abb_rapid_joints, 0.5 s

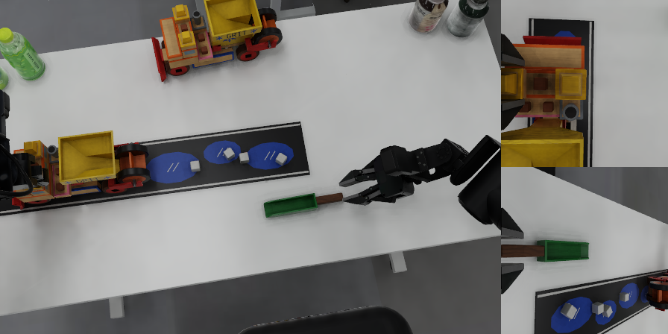R joints -24 -49 50 -75 -17 -10 59, 395 -192 58, 0 78 -63, 100 1 1, 26. L joints -83 58 -100 -70 115 61 23, 490 408 142, 17 0 -99, -2 -100 0, 34. Camera 140 51 1113, 30 -5 -95, -16 -99 0
T_ROB_R: MoveAbsJ [-23.8,-48.8,50.4,-74.9,-17.3,-10.3,59.4], vmax, fine, tool0;
T_ROB_R: g_MoveTo 25.8;
T_ROB_L: MoveAbsJ [-83.4,57.9,-100.2,-69.9,115.5,61.0,23.3], vmax, fine, tool0;
T_ROB_L: g_MoveTo 33.9;

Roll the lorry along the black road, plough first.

T_ROB_R: g_MoveTo 26.5;
T_ROB_L: MoveAbsJ [-86.6,60.5,-99.1,-73.0,119.6,64.4,28.1], vmax, fine, tool0;
T_ROB_L: g_MoveTo 41.5;
